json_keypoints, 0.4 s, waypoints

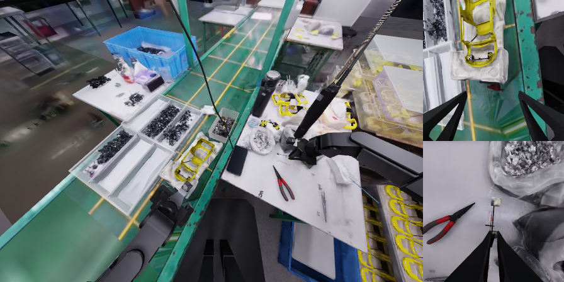R 445 -352 62, 10 26 -96, 92 -38 0, 11. L 263 164 98, 48 2 -88, -53 -79 -31, 93. Base. Camera 220 25 599, 51 1 -86, 1 -100 -1
{"right": {"points": [433.1, -382.8, 177.8, 431.2, -346.2, 62.5, 459.7, -358.0, 62.4]}, "left": {"points": [206.2, 162.2, 203.6, 233.0, 119.8, 80.8, 293.4, 208.9, 115.3]}, "base": [0.0, 0.0, 0.000]}

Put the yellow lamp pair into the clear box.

{"right": {"points": [417.6, -353.6, 183.8, 426.3, -322.0, 68.0, 443.6, -332.1, 68.2]}, "left": {"points": [206.1, 162.0, 203.5, 232.9, 119.3, 80.6, 293.7, 209.5, 115.6]}}
